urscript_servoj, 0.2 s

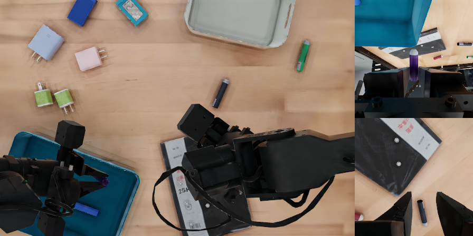R joints 14 103 84 -56 3 -42, -72 -77 129, 1 26 -97, 60 78 21, 25. L joints -26 72 38 -6 -12 -7, -132 125 141, -16 -76 -63, 97 -24 4, 13. Camera 4 -3 858, -4 -1 -100, -1 -100 1
servoj([0.2408, 1.8057, 1.4609, -0.9837, 0.0568, -0.7261]) # right
rq_move(176) # right
servoj([-0.4571, 1.2518, 0.6665, -0.1037, -0.2063, -0.1196]) # left
rq_move(214) # left

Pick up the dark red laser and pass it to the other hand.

servoj([0.2540, 1.7672, 1.3767, -0.9797, 0.0552, -0.8813]) # right
rq_move(172) # right
servoj([-0.4869, 1.3153, 0.7832, -0.2905, -0.1806, -0.1481]) # left
rq_move(255) # left
